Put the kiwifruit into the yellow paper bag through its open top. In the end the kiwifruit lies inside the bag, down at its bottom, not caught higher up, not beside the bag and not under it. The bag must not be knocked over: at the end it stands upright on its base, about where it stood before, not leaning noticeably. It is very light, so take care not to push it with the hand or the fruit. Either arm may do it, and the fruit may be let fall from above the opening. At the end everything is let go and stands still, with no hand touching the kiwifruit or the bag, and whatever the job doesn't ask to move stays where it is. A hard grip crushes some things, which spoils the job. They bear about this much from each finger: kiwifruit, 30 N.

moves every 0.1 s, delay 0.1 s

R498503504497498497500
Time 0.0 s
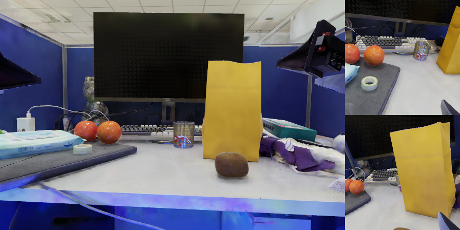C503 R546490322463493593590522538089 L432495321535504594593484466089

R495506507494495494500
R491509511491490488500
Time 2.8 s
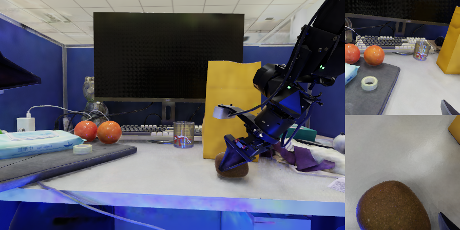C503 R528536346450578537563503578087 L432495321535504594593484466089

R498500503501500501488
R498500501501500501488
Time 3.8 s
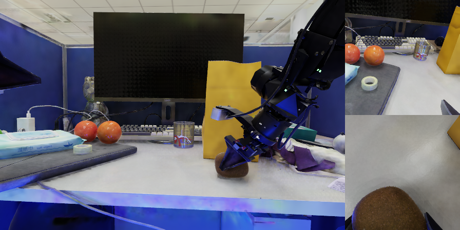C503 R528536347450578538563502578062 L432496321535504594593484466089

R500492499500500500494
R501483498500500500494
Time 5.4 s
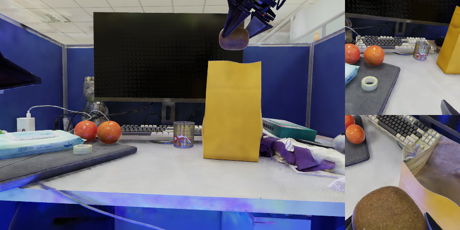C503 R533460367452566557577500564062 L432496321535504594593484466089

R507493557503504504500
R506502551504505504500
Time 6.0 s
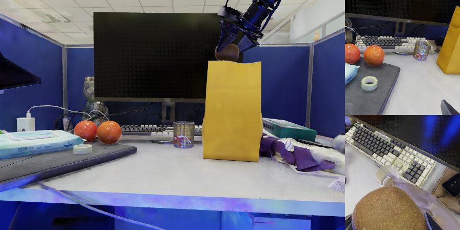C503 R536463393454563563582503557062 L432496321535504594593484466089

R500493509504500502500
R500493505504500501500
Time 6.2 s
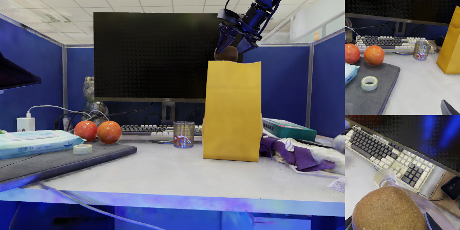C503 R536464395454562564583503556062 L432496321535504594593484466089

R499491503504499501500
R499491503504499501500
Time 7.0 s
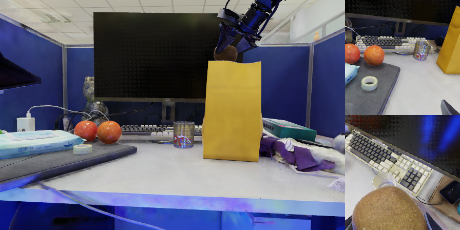C503 R536462396453559566583502556062 L432496321535504594593484466089

hold
hold
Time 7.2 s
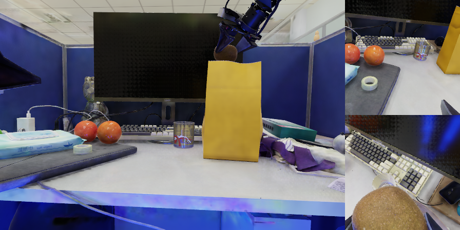C503 R536462396453559566583502556062 L432496321535504594593484466089

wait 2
R500498494
R500496489
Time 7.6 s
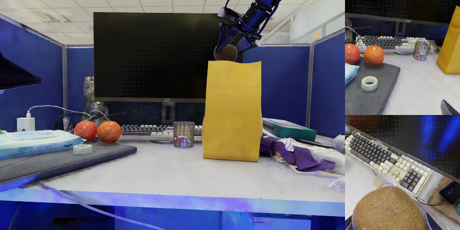C503 R536462395453559566583503556062 L432496321535504594593484466089

R499497492
R499500498
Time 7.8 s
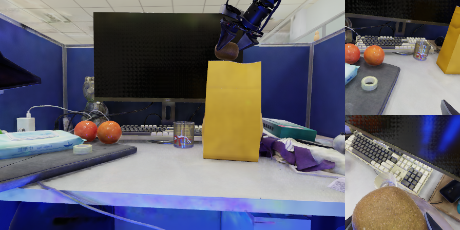C503 R536460393453558566583502556062 L432496321535504594593484466089

R500504501
R500505501
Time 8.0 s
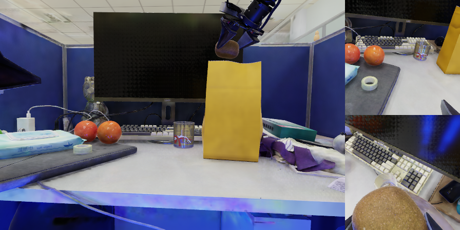C503 R536460393453558566583502556062 L432496321535504594593484466089

R499504501
R499504501
R500504501
R500503501
R500503501
hold
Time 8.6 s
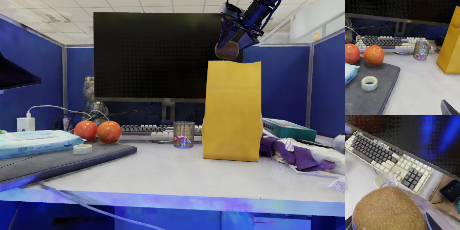C503 R536460393453559566583503556062 L432496321535504594593484466089

hold
hold
R500501500500500500527
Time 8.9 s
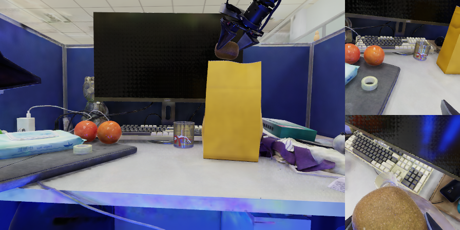C503 R536460393453559566583503556062 L432496321535504594593484466089

R500500500500500500527
R500500500500500500516
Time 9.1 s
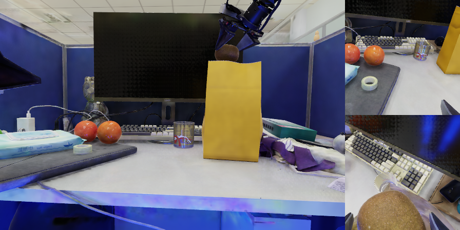C503 R536460393453558567583502556086 L432496321535504594593484466089

hold
hold
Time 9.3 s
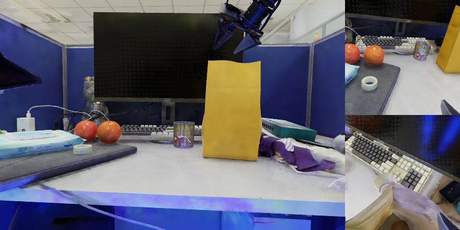C503 R536460393453558567583502556088 L432496321535504594593484466089

hold
hold
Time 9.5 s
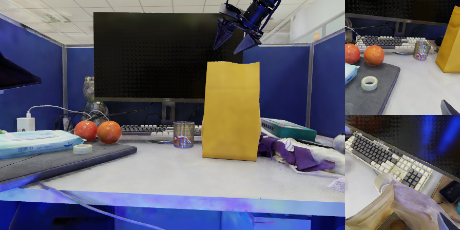C503 R536460393453558567583502556088 L432496321535504594593484466089

R504494493
R508488486
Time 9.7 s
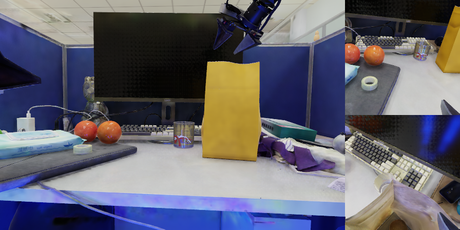C503 R536461393453559566583503556088 L432496321535504594593484466089

R514476477
R518467472
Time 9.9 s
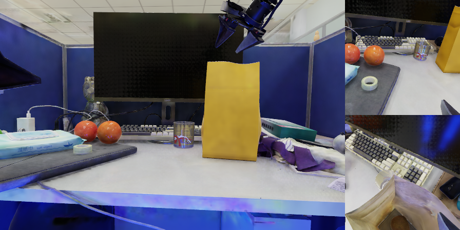C503 R539457389454559566583503555088 L432496321535504594593484466089

R513474477
R507486484
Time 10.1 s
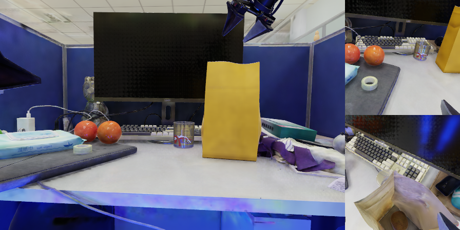C503 R543450385454558568584502555088 L432496321535504594593484466089

R502497492
R501500496
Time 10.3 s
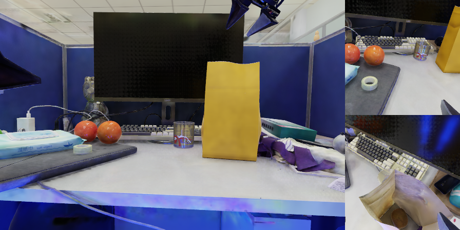C503 R543450383454559566583503555088 L432496321535504594593484466089

R500498498
R500498498
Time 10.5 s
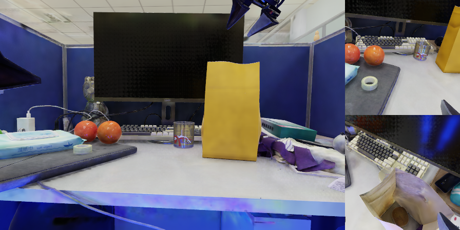C503 R543449383454559566583503556088 L432496321535504594593484466089

R500498498
R500498498
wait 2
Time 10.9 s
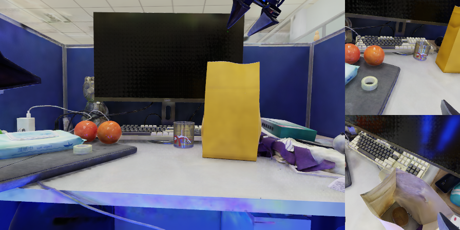C503 R543449383453559566583503556088 L432496321535504594593484466089

hold
hold
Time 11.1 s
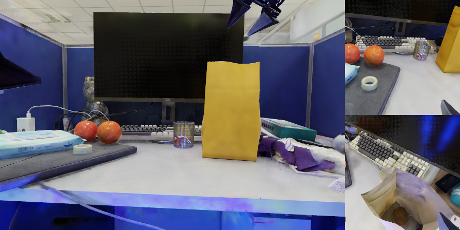C503 R543449383453559566583503556088 L432496321535504594593484466089

hold
hold
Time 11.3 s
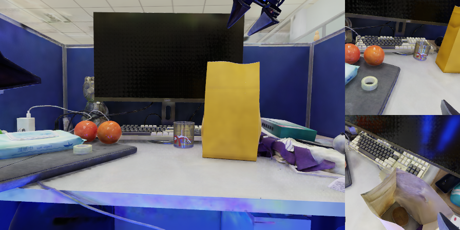C503 R543449383453559566583503556088 L432496321535504594593484466089

hold
hold
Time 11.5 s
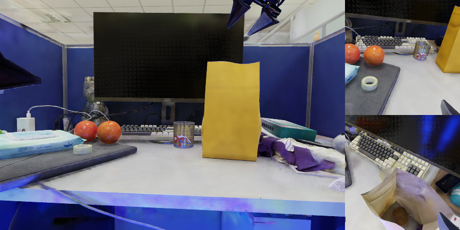C503 R543449383453559566583503556088 L432496321535504594593484466089

hold
hold
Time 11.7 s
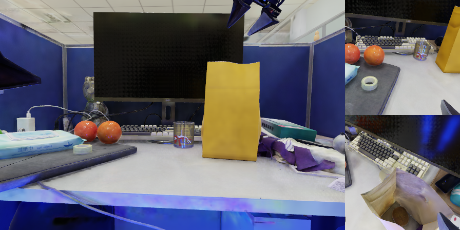C503 R543449383453559566583503556088 L432496321535504594593484466089

hold
hold
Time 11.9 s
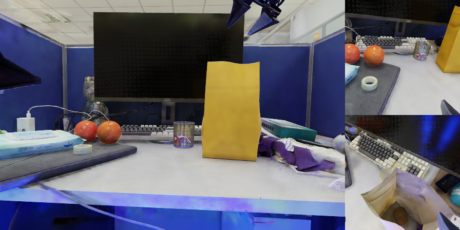C503 R543449383453559566583503556088 L432496321535504594593484466089

hold
hold
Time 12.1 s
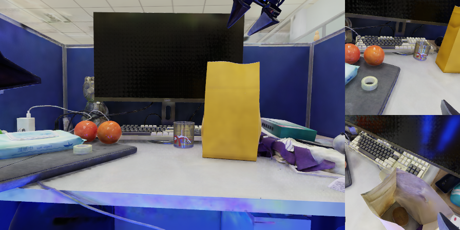C503 R543449383453559566583503556088 L432496321535504594593484466089

done
